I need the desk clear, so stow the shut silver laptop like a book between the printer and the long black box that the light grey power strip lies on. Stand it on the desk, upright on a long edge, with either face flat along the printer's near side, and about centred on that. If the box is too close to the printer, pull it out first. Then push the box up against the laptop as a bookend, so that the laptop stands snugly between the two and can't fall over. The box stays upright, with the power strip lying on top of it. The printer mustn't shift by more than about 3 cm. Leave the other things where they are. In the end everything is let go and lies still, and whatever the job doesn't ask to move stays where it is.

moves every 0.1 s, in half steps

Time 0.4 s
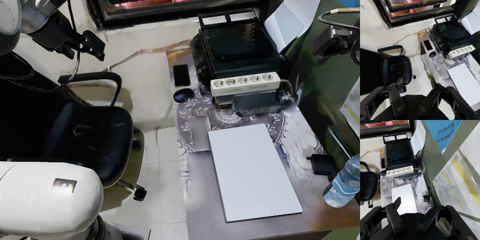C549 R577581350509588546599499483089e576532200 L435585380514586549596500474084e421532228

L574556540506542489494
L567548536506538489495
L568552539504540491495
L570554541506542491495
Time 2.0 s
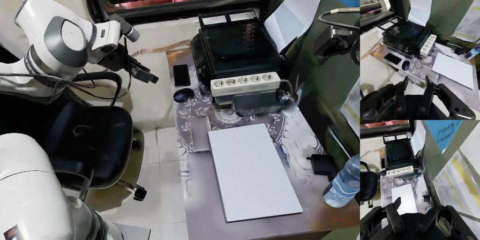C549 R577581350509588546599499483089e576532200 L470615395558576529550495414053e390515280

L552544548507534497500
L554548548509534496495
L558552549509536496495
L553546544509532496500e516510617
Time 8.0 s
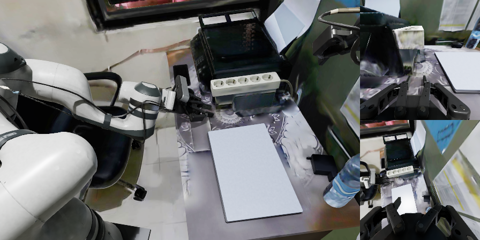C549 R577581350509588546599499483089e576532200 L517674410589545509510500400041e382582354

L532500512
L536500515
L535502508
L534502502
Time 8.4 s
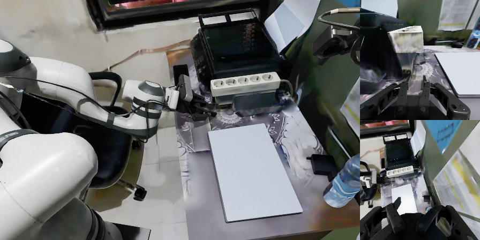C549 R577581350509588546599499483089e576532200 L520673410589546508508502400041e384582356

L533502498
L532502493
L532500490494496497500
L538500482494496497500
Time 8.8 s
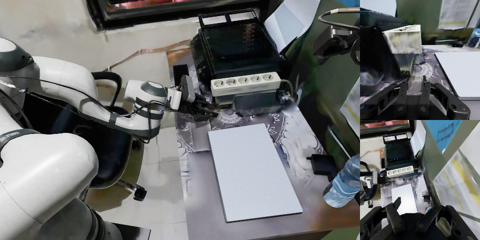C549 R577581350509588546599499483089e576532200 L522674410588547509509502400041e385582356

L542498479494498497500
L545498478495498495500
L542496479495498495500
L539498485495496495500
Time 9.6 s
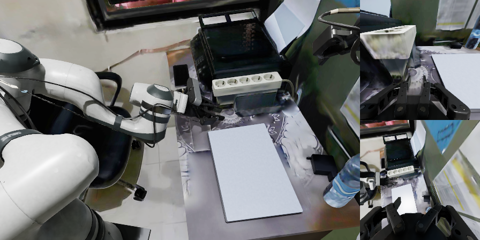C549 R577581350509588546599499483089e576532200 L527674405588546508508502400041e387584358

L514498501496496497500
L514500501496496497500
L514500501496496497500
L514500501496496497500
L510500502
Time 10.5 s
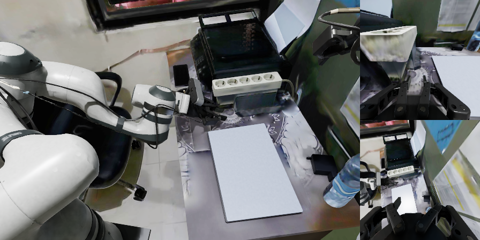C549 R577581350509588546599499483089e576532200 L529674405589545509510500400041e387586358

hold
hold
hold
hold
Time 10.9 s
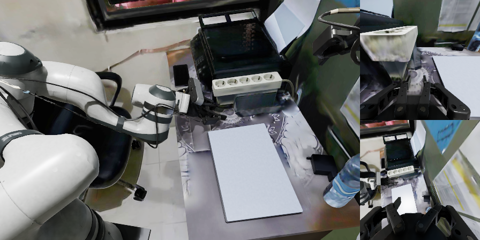C549 R577581350509588546599499483089e576532200 L529674405589545509510500401041e387586358

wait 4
L480500500
L459500501
L454500516
L452500530
L463500538
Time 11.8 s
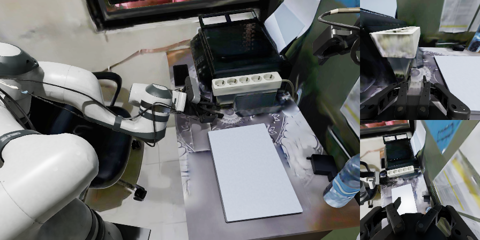C549 R577581350509588546599499483089e576532200 L526673408589544510511499401041e386586357

L473502548
L484504544
L492504545
L496504544503498505500
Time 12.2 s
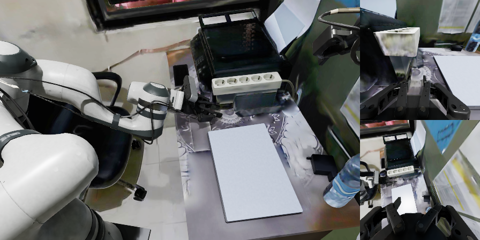C549 R577581350509588546599499483089e576532200 L525673408590543507508498400041e385585357

L502504545503496507500
L509504538503496505500
L515504531503496505500
L518504526503496505500
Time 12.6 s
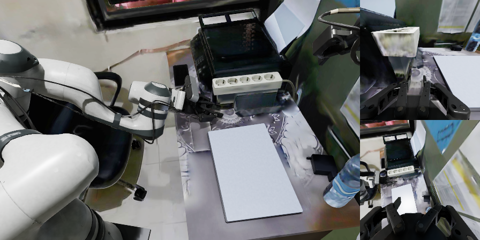C549 R577581350509588546599499483089e576532200 L526673408590544506508499400041e386584357

L519502520503496505500
L513502519501494504500
L510500512502494502500
L509500508500494502500
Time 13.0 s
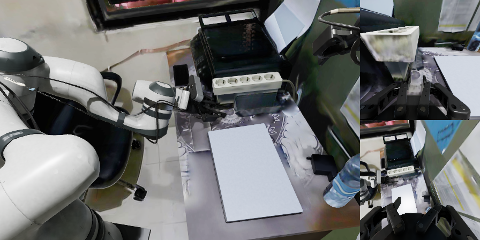C549 R577581350509588546599499483089e576532200 L529674408589545507508500400041e389584359

L508500503
L510500500
L511502494
L512502490
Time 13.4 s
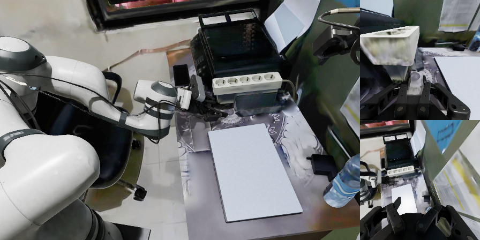C549 R577581350509588546599499483089e576532200 L531674408589546507508500400041e391584360

L510502490
L505502493
L501500494
hold
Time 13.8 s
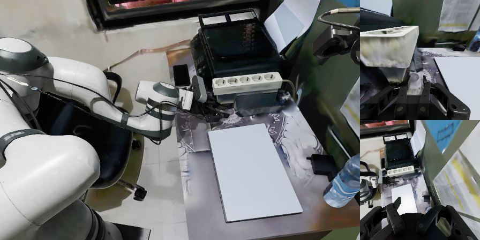C549 R577581350509588546599499483089e576532200 L532674407589546508509500400041e391585360

hold
hold
L499498496
hold
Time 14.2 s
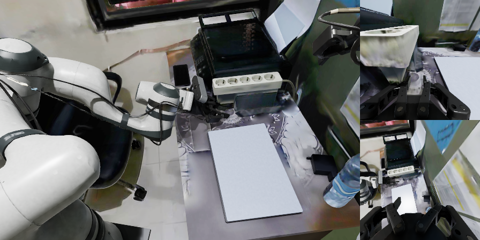C549 R577581350509588546599499483089e576532200 L532674407588546508510500400041e391585360

hold
hold
L496498501
L496498501
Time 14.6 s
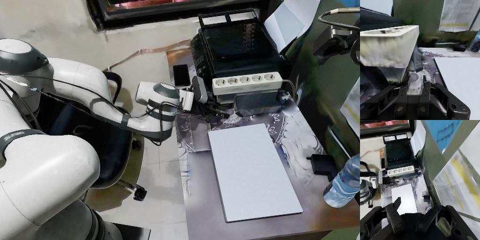C549 R577581350509588546599499483089e576532200 L532674407588546509510499401041e391586360

hold
hold
hold
hold
hold
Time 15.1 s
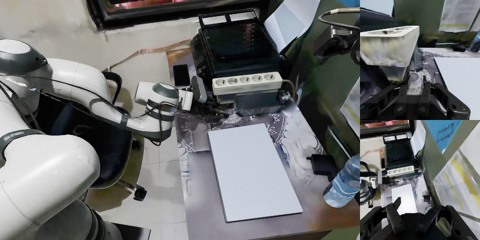C549 R577581350509588546599499483089e576531200 L532674407589546509510499401041e390586360

R503524519500498500486 L490500498
R505546538500496500486 L478500498
R509568554502492500488 L466500496
R510560546500494500500 L469500494
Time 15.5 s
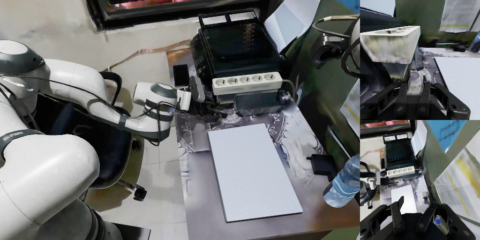C549 R577586354508588547599500484075e576528203 L529674408589545510512499401041e389586359

R515564551500492500487 L465500492
R516564556500490498487 L463500489504506501500
R519572562500490498489 L460500487504506501500
R519558550500492498500 L466502488504506503500
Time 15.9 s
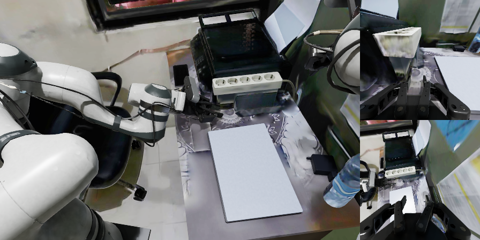C549 R578596361505588547599501487062e577521212 L525673408589544511513499401041e385586356

R521562553500492498486 L462504485502506502500
R522564557501490496486 L460504485501508504500
R523572563501490496488 L456506484503508505500
R522558549501492496500 L460508487503508505500
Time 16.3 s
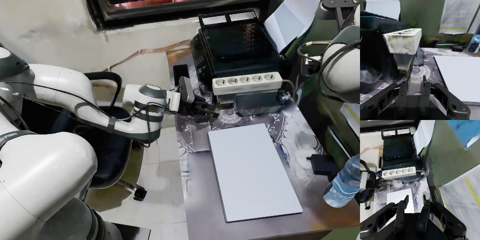C549 R579605368504588548599501490048e578513224 L521672407589543511513499401041e381585354

R521562553501492496486 L461508491503508507500
R522564557501490496486 L465508494503508507500
R523570565503490496488 L464508498503508507500
R521556555501492496500 L470508497503508507500
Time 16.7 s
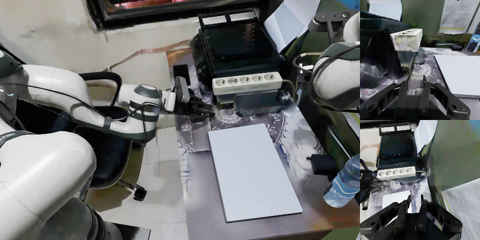C549 R581614374502587549600501493034e579508238 L518672408590543512513499401041e379584352

R520558560501492496486 L471508503501510506500
R518560568501490496486 L474510510501510506500
R519566575503488496488 L474510518501510506500
R515554562500490498500 L477512516501508506500
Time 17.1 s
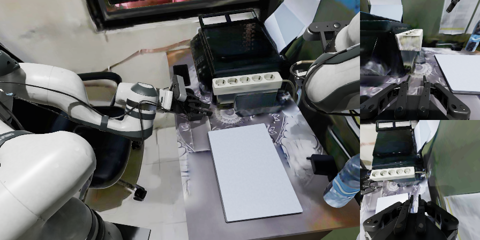C549 R583623381502587549600501496019e580505253 L515671410590543511512499401041e378583352

R511562563500490498486 L478512518501506506500
R508566567502492498486 L480512521501506508500
R507570572504492499488 L480510523501508508500
R509578573503496492493 L483510525501508508500
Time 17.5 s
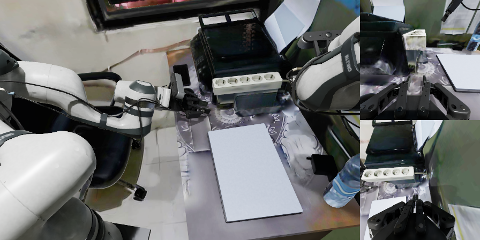C549 R583632387499587550600502499005e582505269 L514671413590542511512500401041e378582352

R508558558502496490495 L487512518501508508500
R508536544502498490500 L492514511499506508500
R509516530501498492500 L495516503499506508500
R508498522 L496516499499506508500
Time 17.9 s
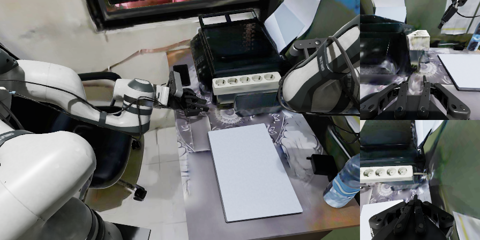C549 R584640392502587549600498499000e579507281 L513671415590542511512500401041e378581352

R507492516 L496516499499506508500
R506490513 L496516499499506508500
R503492509 L496514501499506508500
R501496506 L496508501499504506500
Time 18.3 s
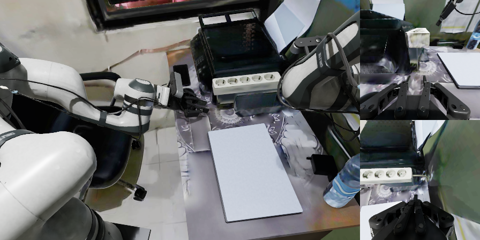C549 R585638393502586550600497500000e579507281 L513672415589544509510500401041e380580352

L498502502
hold
hold
L499502496
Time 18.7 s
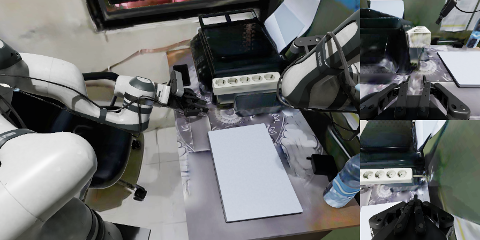C549 R584638394502586550600497500000e579507281 L512672415588546508509500400041e381578353

L499502496
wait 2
L502496498
L502496498
L502496498
L502496500
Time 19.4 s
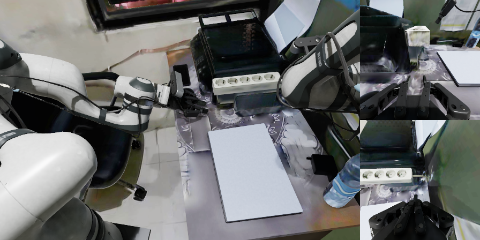C549 R585638394502586550600497500000e579507282 L512673415588546508509500400041e381578353

L502496500
L502496502
L502496502
L500496502
L502496502
L502496502
hold
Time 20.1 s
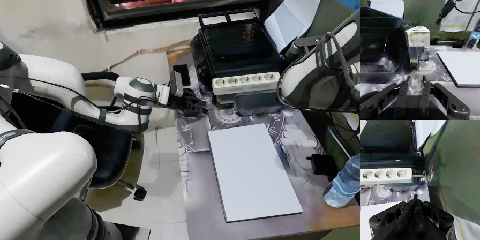C549 R585638394502586550600497500000e579507282 L512673415589545508509499400041e380578353

hold
hold
hold
hold
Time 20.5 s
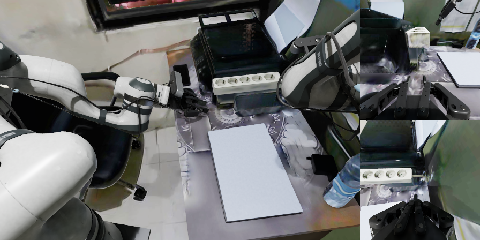C549 R585638394502586550600497500000e579508282 L513672415589545508509500400041e380579353

R499526514504500501500 L499502506502500502506
R501552529506498501500 L500502512502500502506
R502566535506500503500e518532593 L499502514
R505588541507500505500e519548619 L500502520
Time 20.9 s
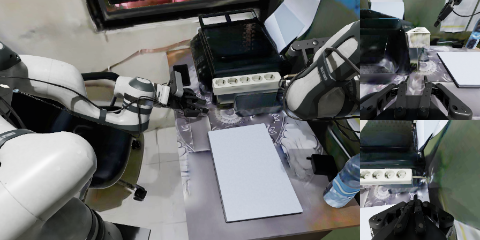C549 R585642396503585553600496502000e579510288 L512672415589545508509500400047e380579353

R503598549507500507500 L502502525
R495588548507500507500 L502502523
R490588553507500507500 L509504518
R490586555509498508500 L516504513
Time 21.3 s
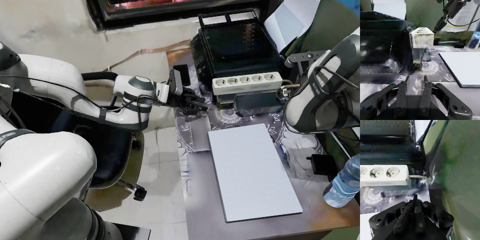C549 R586655402502583556600496502000e581517304 L512672417589545510510501401047e380579353

R491576551509498508500 L519506509
R493580552509498508500 L517506509
R494582556509498508500 L513506508
R492562545507500507500 L508506510
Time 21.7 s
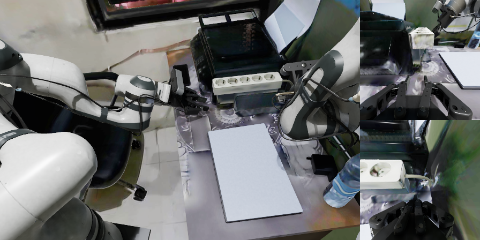C549 R587664408501581559600497503000e581526315 L513672417589545509509501400047e381579354

R490552545504500509500 L507506507
R488544543503500509500 L507506507
R485532540503500509500 L506506503
R483528536501500508500 L502506500
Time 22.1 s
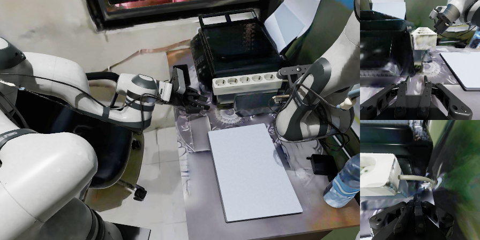C549 R586672414501580560600497503000e581534323 L514672419589545509509501400047e383579355

R475518524501500508500 L498506498
R471512513501500508500 L496504497
R462504505501502508500 L494502497
R455500500501502506500 L496500497
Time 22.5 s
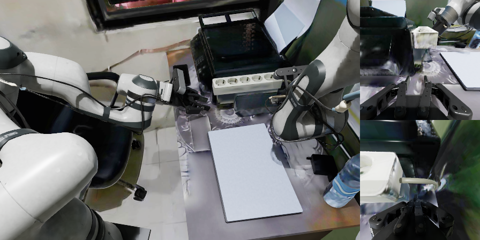C549 R584674416500580560600497504000e581536325 L514673419589546508509500400047e383579355

R448498497501502506500
R444498496501502506500e476498498
R443500492
R439500491
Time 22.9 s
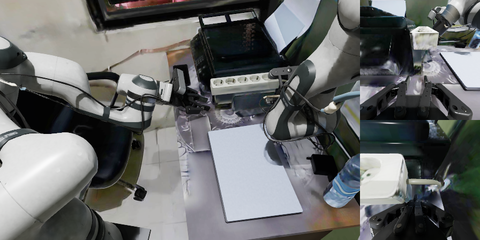C549 R579674416500580560600498502000e577536325 L514673419589546508509500400047e383579355

R433500488
R435500488
R439500487
R453500488
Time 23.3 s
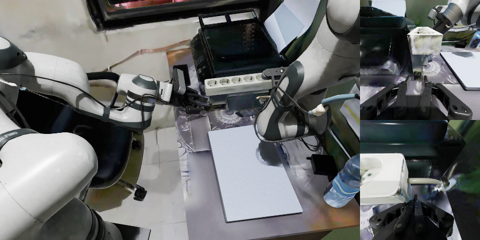C549 R574674416500580561600499502000e574537325 L514673419589546508509500400047e383579355

R460500487
R464500487
R462500487
R458500486
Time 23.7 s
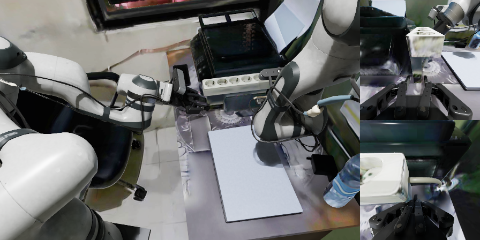C549 R571674416500579561600499502000e572537325 L514673419589546508509500400047e383579355

R458500486
R464498485
R470498486
R476498488
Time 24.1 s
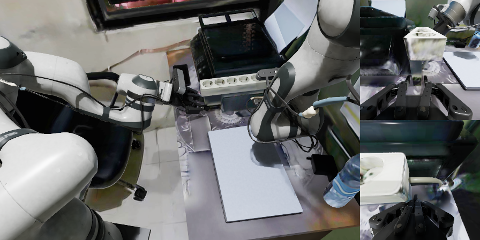C549 R569674416499579561600499502000e570537325 L514673419589546508509501400047e383578355

R478498488
R480498488
R480498488
R480498488
R482498489
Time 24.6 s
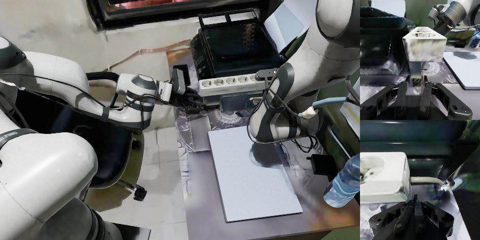C549 R568674416499579561600499503000e570537325 L514672418589546508509500400047e383578355

R488498490
R493498493
R497496495
R499496496
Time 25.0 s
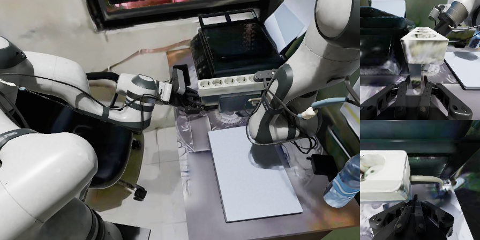C549 R566675415498580561600500504000e570537325 L514672418589546508509500400047e383578355

R500496498
R500496498
R502496498
R502496500
R504496501
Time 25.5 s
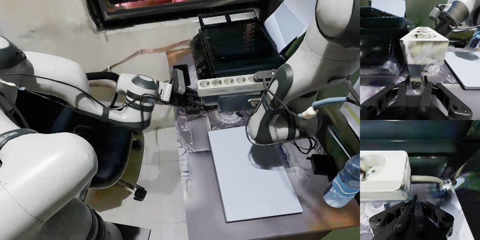C549 R566674414498580561600500504000e570536324 L514672418589546508509500400047e383578355

R504498501
R504498503
R504500503
R504500503
R504502501
R504502501
R504502501
R511496475494502499500 L500500502500500500480
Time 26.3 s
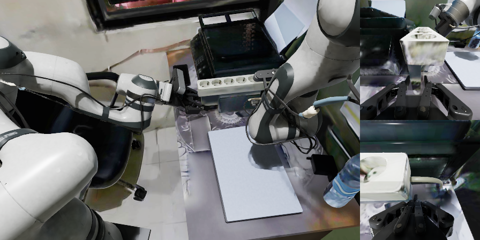C549 R566674414498580561600500504000e570535324 L514672418589546508509500400046e383578355

R517488448488502498500 L500500502500500500480
R522482425483498495500 L500500502500500500460
R524474411481492493500 L500500502500500500465
R523466407476482486514 L500500502500500500474
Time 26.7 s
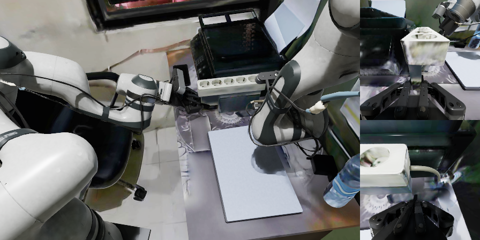C549 R567673406498584555600500504001e571530319 L514672418589546508509500400027e383578355

R523464407473470479507 L502500502500500500474
R523462409472462473511 L500500502500500500474
R520462412473458471500
R513466415473454471511 L503500492500502500490
